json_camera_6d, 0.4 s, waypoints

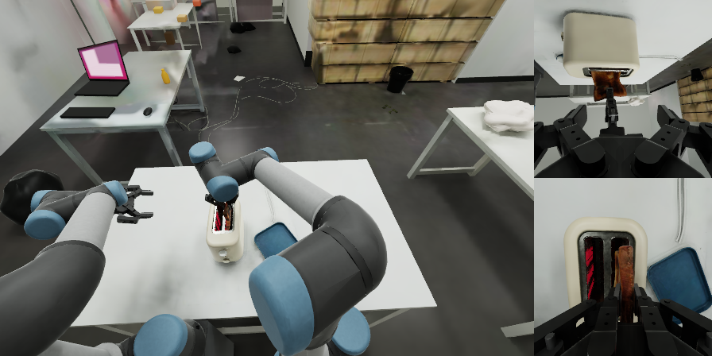R -157 110 885, 13 65 75, 99 -16 -4, 14. L -417 93 812, 86 7 51, -28 -77 58, 85. Camera 973, -1 -66 -75
{"right": {"position": [-0.157, 0.110, 0.885], "rotation": [-0.093, -0.744, 0.662, 0.987, -0.155, -0.036], "gripper": 0.014}, "left": {"position": [-0.417, 0.093, 0.812], "rotation": [-0.429, 0.637, 0.640, -0.282, -0.768, 0.576], "gripper": 0.085}}

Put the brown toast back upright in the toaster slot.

{"right": {"position": [-0.157, 0.136, 0.912], "rotation": [-0.093, -0.742, 0.664, 0.987, -0.156, -0.037], "gripper": 0.013}, "left": {"position": [-0.417, 0.093, 0.812], "rotation": [-0.429, 0.637, 0.640, -0.282, -0.768, 0.576], "gripper": 0.085}}
